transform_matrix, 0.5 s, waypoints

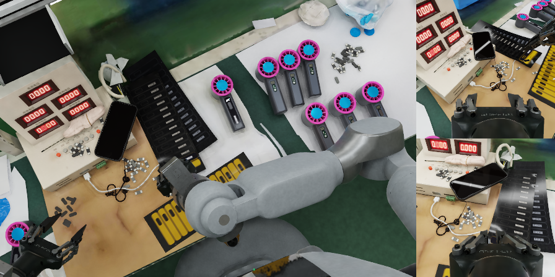R 363 115 88, 53 20 -82, 35 -94 -1, 15. L 307 342 145, 48 -47 -74, -71 -71 0, 61. Camera 173 73 1010, 22 -9 -97, -37 -93 0
right matrix: 0.772 0.352 0.530 0.363 0.286 -0.936 0.205 0.115 0.568 -0.007 -0.823 0.088; gripper: 0.015
left matrix: 0.526 -0.705 0.475 0.307 -0.522 -0.709 -0.474 0.342 0.671 0.001 -0.741 0.145; gripper: 0.061

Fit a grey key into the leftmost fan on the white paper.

right matrix: 0.768 0.344 0.539 0.394 0.285 -0.939 0.193 0.184 0.573 0.005 -0.820 0.044; gripper: 0.016
left matrix: 0.526 -0.705 0.476 0.306 -0.522 -0.709 -0.473 0.342 0.671 0.000 -0.741 0.144
